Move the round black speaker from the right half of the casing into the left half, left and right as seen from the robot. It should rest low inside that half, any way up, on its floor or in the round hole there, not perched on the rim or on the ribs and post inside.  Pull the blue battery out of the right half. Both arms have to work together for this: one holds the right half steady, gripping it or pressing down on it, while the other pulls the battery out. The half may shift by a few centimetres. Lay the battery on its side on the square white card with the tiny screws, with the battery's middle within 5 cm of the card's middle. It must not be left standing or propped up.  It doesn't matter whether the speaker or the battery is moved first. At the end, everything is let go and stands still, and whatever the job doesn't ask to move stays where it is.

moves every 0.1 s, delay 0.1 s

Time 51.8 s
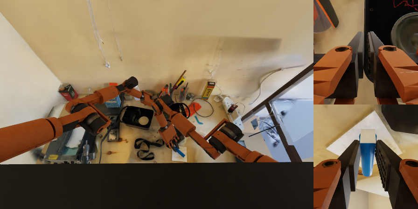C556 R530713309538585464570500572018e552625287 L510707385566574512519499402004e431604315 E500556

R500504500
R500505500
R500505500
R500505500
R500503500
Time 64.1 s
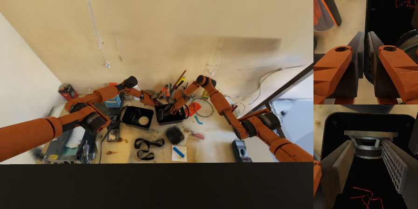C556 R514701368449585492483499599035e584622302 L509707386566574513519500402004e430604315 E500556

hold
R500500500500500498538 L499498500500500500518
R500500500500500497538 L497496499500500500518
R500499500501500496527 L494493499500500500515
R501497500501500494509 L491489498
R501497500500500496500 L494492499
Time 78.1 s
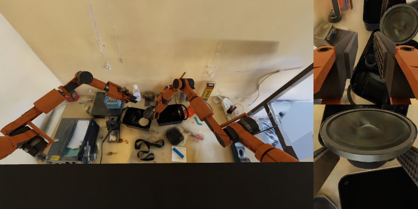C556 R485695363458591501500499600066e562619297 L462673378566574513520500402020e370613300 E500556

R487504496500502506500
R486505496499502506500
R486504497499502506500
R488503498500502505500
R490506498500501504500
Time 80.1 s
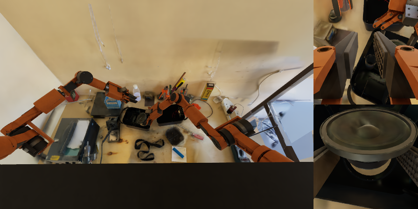C556 R472710361445583503506500600066e557619296 L462673378566574513520500402020e370613300 E500556

R498505500
R498504501
R499502500
R499502500
R500504500
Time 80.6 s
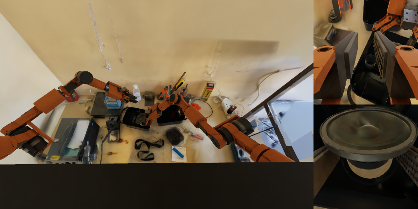C556 R471712361445583503506500600066e556617296 L462673378566574513520500402020e370613300 E500556

R499504501
R499504501
R500505500
R500505500
R500504500
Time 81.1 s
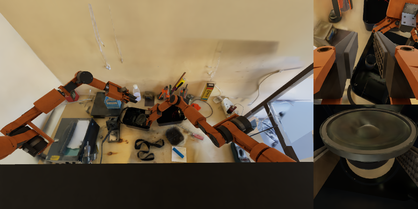C556 R472714361445583503506500600066e555616297 L462673378566574513520500402020e370613300 E500556

R500503500
hold
hold
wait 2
R500501500500500500514
R500501500500500500507
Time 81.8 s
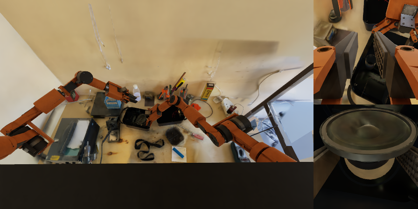C556 R471715361445583503506500600066e554616298 L462673378566574513520500402020e370613300 E500556

R500500500500500500506
hold
hold
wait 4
R503501499500502496500
R507501499500504492500
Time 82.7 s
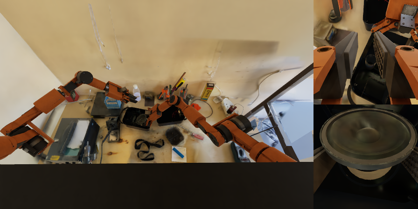C556 R472715362445584504507500600071e554616297 L462673378566574513520500402020e370613300 E500556

R510502497499506488500
R512501496498508485500
R513500496498507485500
R513497496498507485500
R508498498499504491500
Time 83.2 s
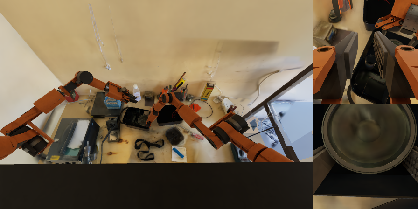C556 R478715360468594506521501598071e551616296 L462673378566574513520500402020e370613300 E500556

R505494500500500495500
R507490499499500495500
R505492499499500496500
R503491500
R502488499
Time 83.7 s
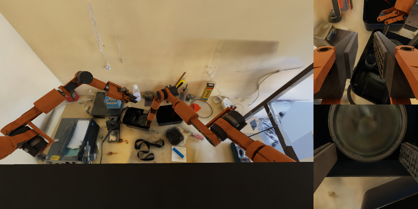C556 R480711359477597505523500597071e549613297 L462673378566574513520500402020e370613300 E500556

R500486499
R502487499
R502491499
R503491499501500502500
R503489499501500503500
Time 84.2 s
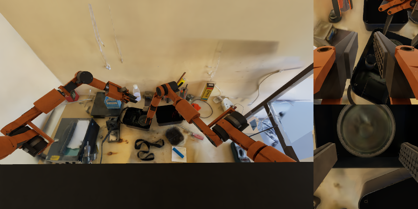C556 R481703359477597506522499597071e552615297 L462673378566574513520500402020e370613300 E500556

R503488499501500503500
R504487500501500503500
R504488499500500504500
R504488499500500504500e517507501
R503492499e514505503
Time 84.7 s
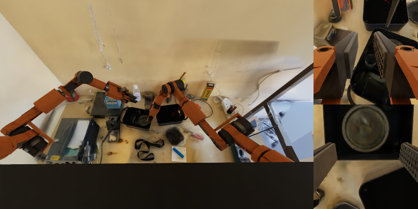C556 R482696359470595507523499597071e558620295 L462673378566574513520500402020e370613300 E500556

R503492500501500502500
R504489500501500503500
R505488499501500504500
R505488498501500504500
R505488499501500504500
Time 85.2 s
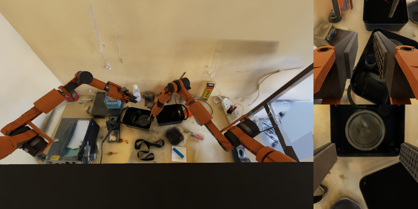C556 R484690359465593509522499597071e565623295 L462673378566574513520500402020e370613300 E500556

R503490499
R503491499500500503500
R504489499501500504500e514504501
R503494499e510502502
hold
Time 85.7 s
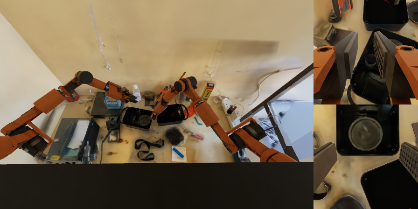C556 R486683358459591510523499597071e570625294 L462673378566574513520500402020e370613300 E500556

hold
hold
hold
hold
hold
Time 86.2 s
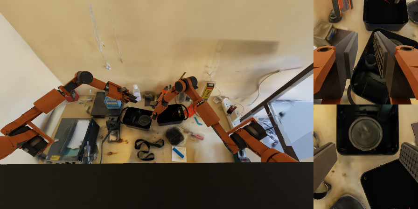C556 R486683358459591510523499597071e571625294 L462673378566574513520500402020e370613300 E500556

hold
hold
hold
hold
hold
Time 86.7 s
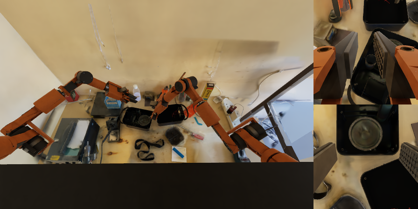C556 R486683358459591510523499597071e571625294 L462673378566574513520500402020e370613300 E500556

hold
hold
hold
hold
hold
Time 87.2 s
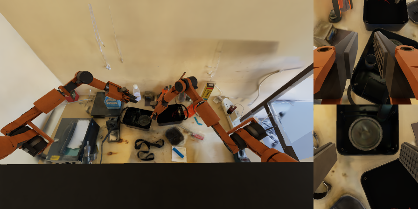C556 R486683358459591510523499597071e571625294 L462673378566574513520500402020e370613300 E500556

done
